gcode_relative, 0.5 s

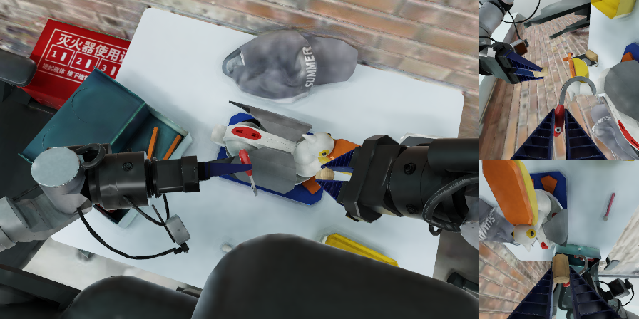R 301 -53 255, 11 48 -87, -99 8 -8, 22. L 280 71 228, 37 -92 -14, 13 20 -97, 15. Camera 128 35 872, 25 8 -97, 29 -96 0

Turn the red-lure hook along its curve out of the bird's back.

T1 G91 G1 X12.9 Y66.7 Z13.4 A-5.0 B-2.8 C2.8 S0.0
T2 G91 G1 X0.1 Y0.0 Z-0.4 A18.8 B-34.9 C-11.6 S0.0
